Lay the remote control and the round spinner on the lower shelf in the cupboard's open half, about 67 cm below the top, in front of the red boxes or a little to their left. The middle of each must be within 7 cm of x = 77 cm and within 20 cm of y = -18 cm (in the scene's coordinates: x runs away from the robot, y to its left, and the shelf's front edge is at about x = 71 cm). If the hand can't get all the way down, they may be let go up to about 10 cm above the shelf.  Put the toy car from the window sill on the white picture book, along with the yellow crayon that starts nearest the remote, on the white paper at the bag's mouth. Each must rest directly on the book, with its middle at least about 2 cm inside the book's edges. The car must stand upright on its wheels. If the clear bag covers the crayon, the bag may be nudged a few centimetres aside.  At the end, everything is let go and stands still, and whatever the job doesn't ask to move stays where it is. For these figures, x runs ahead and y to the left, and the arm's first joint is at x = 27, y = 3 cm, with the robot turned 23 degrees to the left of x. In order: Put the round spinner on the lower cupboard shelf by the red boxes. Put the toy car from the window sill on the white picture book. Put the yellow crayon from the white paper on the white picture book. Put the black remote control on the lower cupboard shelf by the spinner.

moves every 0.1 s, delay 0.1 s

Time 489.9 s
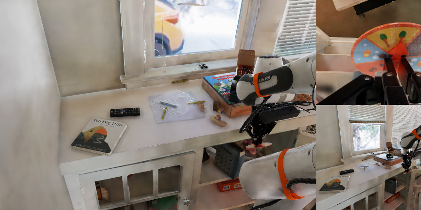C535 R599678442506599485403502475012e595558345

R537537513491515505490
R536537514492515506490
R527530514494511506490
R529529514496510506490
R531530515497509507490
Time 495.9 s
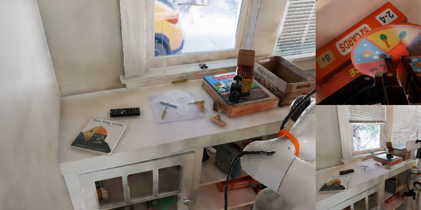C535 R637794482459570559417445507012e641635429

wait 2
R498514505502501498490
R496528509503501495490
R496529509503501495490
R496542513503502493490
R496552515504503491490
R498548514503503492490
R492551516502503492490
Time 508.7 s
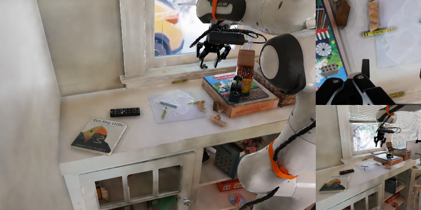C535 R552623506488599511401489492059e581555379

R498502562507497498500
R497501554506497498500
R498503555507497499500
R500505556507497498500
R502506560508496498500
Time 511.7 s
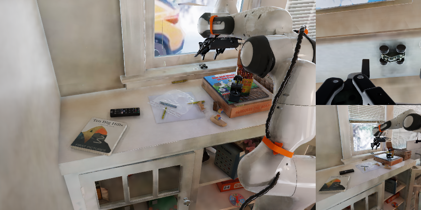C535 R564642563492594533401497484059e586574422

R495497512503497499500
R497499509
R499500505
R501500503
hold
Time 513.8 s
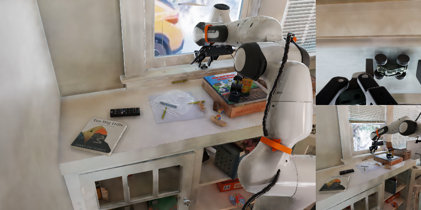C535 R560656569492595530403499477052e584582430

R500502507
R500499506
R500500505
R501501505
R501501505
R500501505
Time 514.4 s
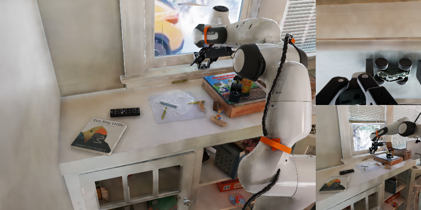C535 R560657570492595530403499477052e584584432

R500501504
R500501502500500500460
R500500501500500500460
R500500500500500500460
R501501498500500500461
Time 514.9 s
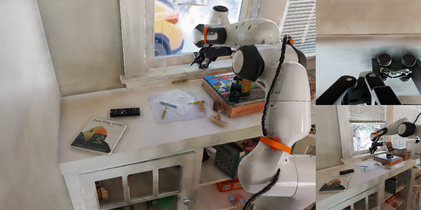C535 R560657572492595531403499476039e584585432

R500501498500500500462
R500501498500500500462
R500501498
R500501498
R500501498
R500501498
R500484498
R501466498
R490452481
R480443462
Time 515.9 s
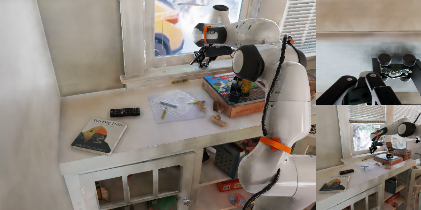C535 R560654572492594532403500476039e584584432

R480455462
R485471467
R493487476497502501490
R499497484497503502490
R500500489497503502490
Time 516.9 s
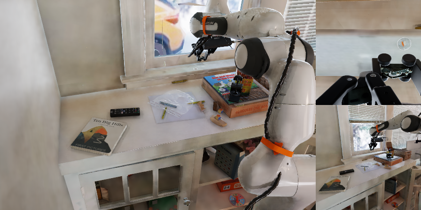C535 R556642563493595531403500476039e582576424

R498500499
R499502500
R499502501
R500501502
R500500502
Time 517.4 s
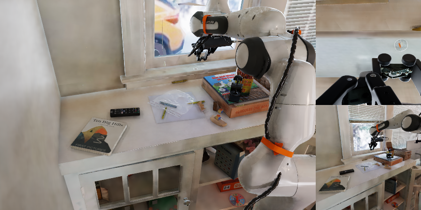C535 R555642562492595530403500476039e582575423

R500500503
R500500503
R499500503
R499500503
R499500503
R490501494
R480503486501499500490
R470505477501498500490
R465505469501498500490
R464504464501498499490
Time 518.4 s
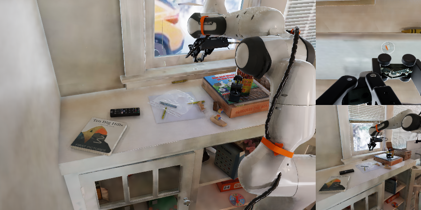C535 R549643559491595530403499474039e582574422

R476502471
R478501470501499499490
R477502469501499499490
R472504466501498499490
R478503472
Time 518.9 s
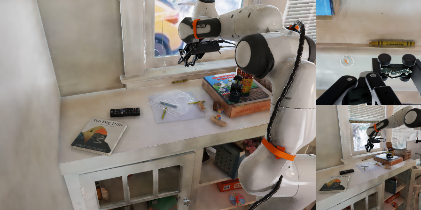C535 R537644550489595529404498471039e579569416

R476503471
R476503470502499499490
R472504467502498499490
R479503473
R478503472
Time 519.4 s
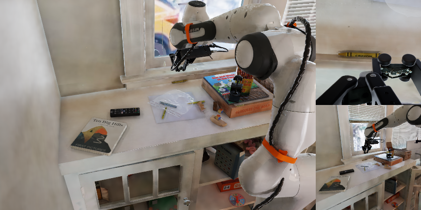C535 R525646540488595528406498467039e577566410

R477502471502499498490
R473503468503499498490
R479502475503499498490
R479502474503499498490
R479503474503498498490
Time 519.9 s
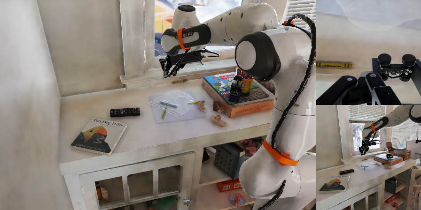C535 R514648529487595527406497465039e574564406

R475503471503498498490
R481502477503499498490
R479502476503499498490
R478502475503499498490
R474503471503498498490
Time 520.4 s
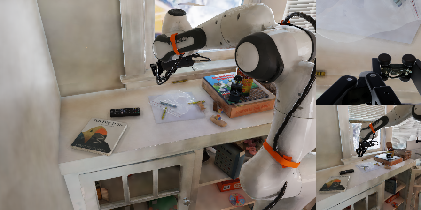C535 R502649519486595527408497462039e572562402

R480502477503499498490
R479502477503498498490
R478502476503498498490
R474503473504498498490
R480502479504499498490
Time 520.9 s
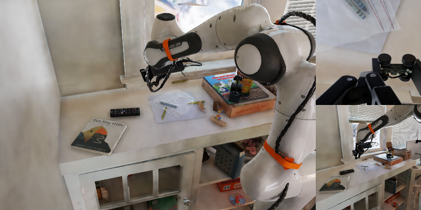C535 R491651509485595526409497459039e571561399

R478502477503499498490
R477502477503499499490
R473503474503498499490
R480502480503498499490
R478502479503498499490
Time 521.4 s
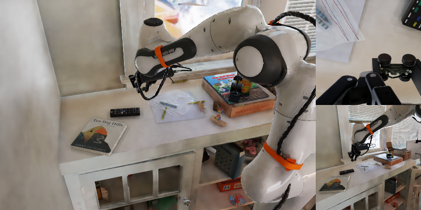C535 R481652500485596525410497456039e568561397

R476502478504498499490
R472503474504498499490
R478503480503499499490
R476503479503499499490
R474504480503498499490
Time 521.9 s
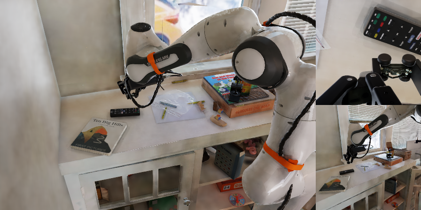C535 R471654491484595526411498454039e566561396

R470505476503498499490
R475506482502498499490
R473507481
R471507481502498500490
R466507479502498500490
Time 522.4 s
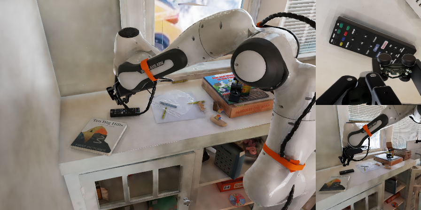C535 R460655480484595526413499451039e564561395

R471505485
R469505484502498500490
R467505484502498500490
R462506480502498499490
R469505485
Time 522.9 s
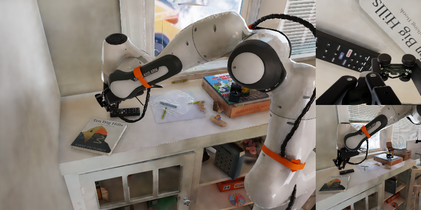C535 R451656471483595526414498448039e561562395

R469509484502498499490
R469512484
R467514483501498499490
R472512486
R478517492
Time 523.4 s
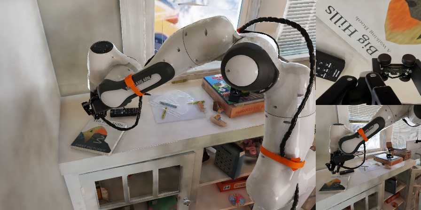C535 R440659462481595525416498446039e556565396

R485520499
R489522502
R490520503
R489517503503499500490
R489514503
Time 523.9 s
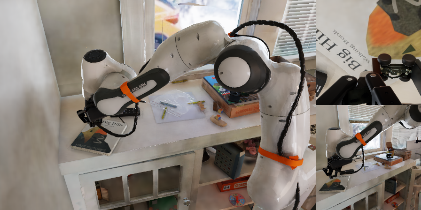C535 R436667459483595524416499445039e552568399

R490512504
R491511504
R492511504
R492511504
R492509505
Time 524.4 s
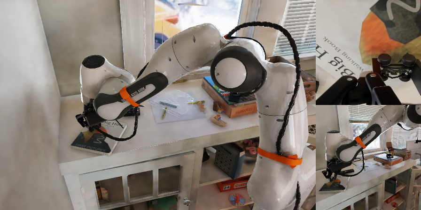C535 R435670458482595524417499445039e551569400

R493506505
R494504506
R494502506
R494502507
R494502507
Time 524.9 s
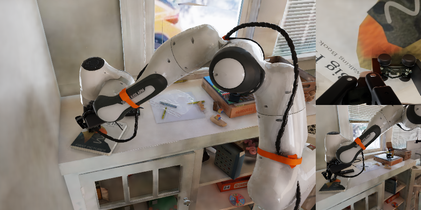C535 R434671458482595525417499445039e550570400

R495502505
R496502503
R498501502
hold
hold
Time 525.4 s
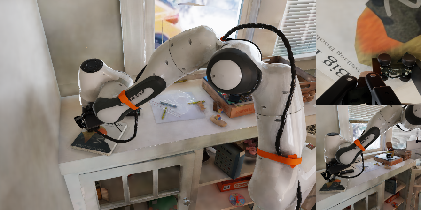C535 R433672459482595527417500445039e549570401

hold
hold
hold
R501500499499500499516
R501500499499500499516
R501500499499500499516
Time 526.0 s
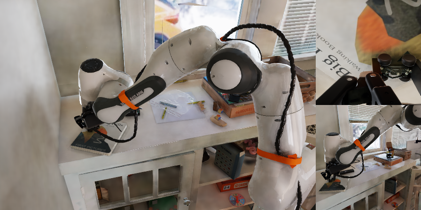C535 R433672459482595527417500445042e549570401

R501500499499500499509
hold
hold
R501501499
R501500498
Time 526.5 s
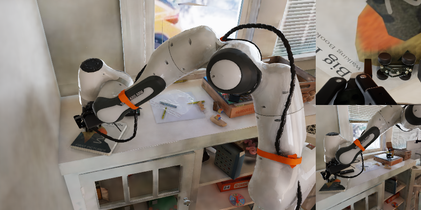C535 R433672459482595527417500445054e549570401

hold
R500500498
R500500498
hold
R500487499
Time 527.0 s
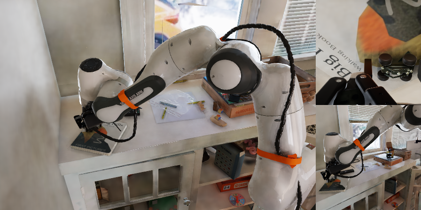C535 R433672459483595526416500445054e549570401

R500474499
R513458505499503500500
R528447510498507500500
R543456515497510499493
R552471518497512499493
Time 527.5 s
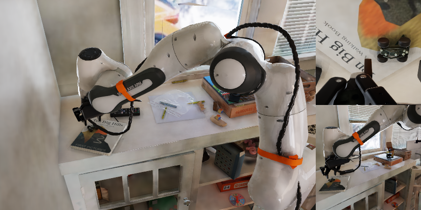C535 R434662460484596524414498449053e551568399

R556486517496513498495
R547498511497510498500
R547501511497510498495
R549500512497512499495
R555499515496514499495
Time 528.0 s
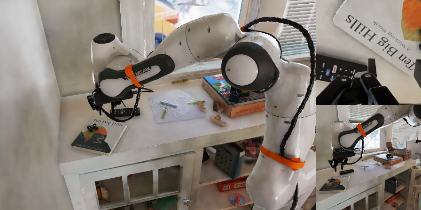C535 R448657467488597520407496462045e558564396

R547497512498511499500
R549496512498512498495
R550497512497513498495
R555497514496515498500
R547497512498512499500
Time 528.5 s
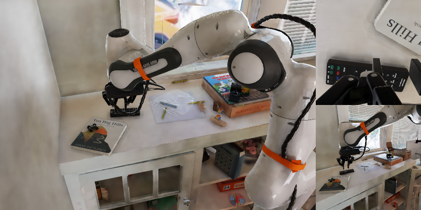C535 R462657472492599515403496476037e562562394

R548497512498513499495
R549497511497514499495
R554497513496515499500
R546497511498513499500
R547497512498514499495
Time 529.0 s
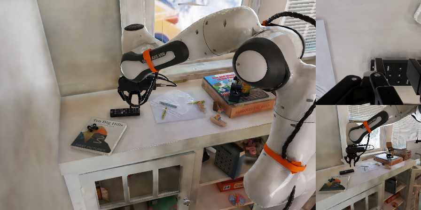C535 R477657478495599510401496491032e566560393

R548498511497514499495
R551498512496516499500
R545498510497514499500
R541498509498513499495
R536498506499512499495
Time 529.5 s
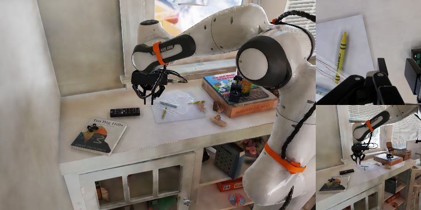C535 R491657484497600504400497505026e569559393

R533498505499511499500
R531497504499510499500
R528497503499510499500
R525497502500509499500
R522497501500508499500
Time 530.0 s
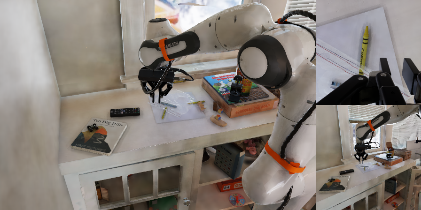C535 R499657487498600501401498513022e570559393

R520498501500507499500
R520498501500507499500
R520498502500508499500
R518497501500507499500
R515497500501506499500
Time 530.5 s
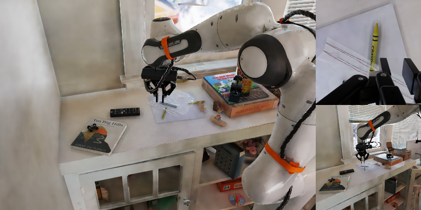C535 R502657488499600500401499517022e571559393

R513497500501505499500
R511496499501505499500
R511496499501505499500
R511496500501504500500
R510497500501503500500
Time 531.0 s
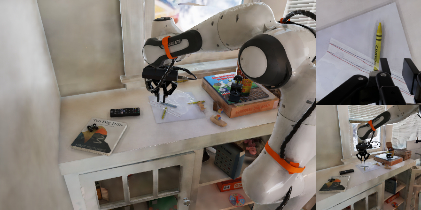C535 R504657488499600500402499519022e571559393

R508499499
R505500498
R501501498
hold
R498501500
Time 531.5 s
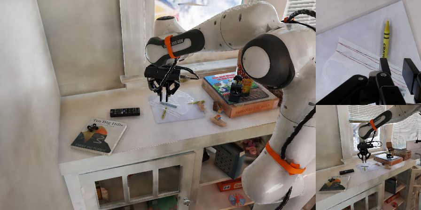C535 R506656488500600500402500521022e572558391

R498501501
R497501502
R498501502
R498501502
R498501502
R498501501
hold
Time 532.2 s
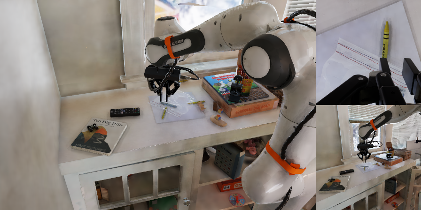C535 R506656488499600500402499522022e572558391

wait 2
R498515496
R497529492500500500500
R497537490
R497544491
R497547493
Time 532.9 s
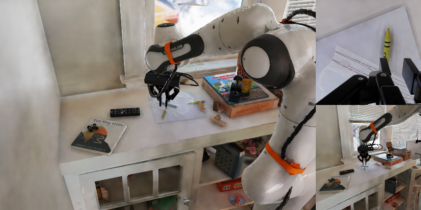C535 R506665485499600500402499521022e572559392

R498537496
R499527499
R499517501
R500509503
R500504503
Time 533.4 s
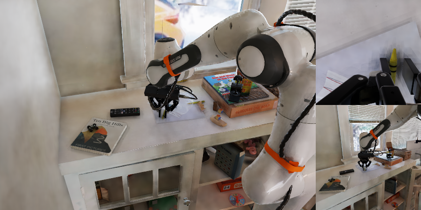C535 R505675484498600499402498521022e571560395

R500502503
R500503503
R500503502
R500503502
R500502502
R500502502
R500502502501501499479
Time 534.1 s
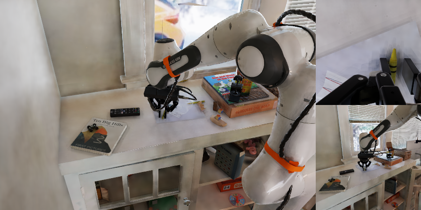C535 R505675484499600500402499522022e570560395

R500501502500501499479
R500502501500500500482
R499502501500500500491
R499501501500500500494
R499501501500500500494
